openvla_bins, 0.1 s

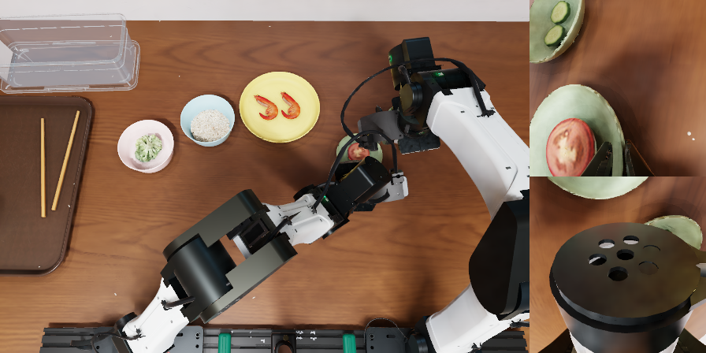R 291 -86 743, 32 10 94, -12 -98 14, 37. L 219 -6 815, 51 -33 79, 23 94 24, 7. Camera 790, 0 -34 -94

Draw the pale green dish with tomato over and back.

127 128 128 128 127 128 0 128 128 128 128 128 128 10
